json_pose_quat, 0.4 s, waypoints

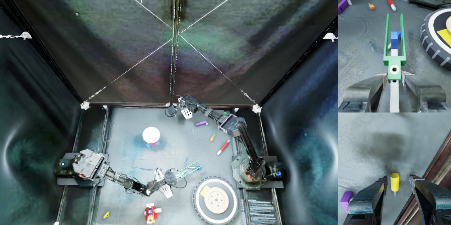R 374 -103 20, 4 -7 -100, 95 30 2, 33. L -51 -27 74, 39 -69 -61, -87 -50 0, 19. Camera -213 27 1238, 44 -1 -90, 1 -100 2
{"right": {"position": [0.374, -0.103, 0.020], "rotation": [0.035, 0.590, 0.806, -0.015], "gripper": 0.033}, "left": {"position": [-0.051, -0.027, 0.074], "rotation": [0.223, 0.776, -0.448, 0.383], "gripper": 0.019}}

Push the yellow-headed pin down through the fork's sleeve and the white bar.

{"right": {"position": [0.370, -0.108, 0.013], "rotation": [0.034, 0.588, 0.808, -0.026]}, "left": {"rotation": [0.223, 0.776, -0.449, 0.384], "gripper": 0.000}}
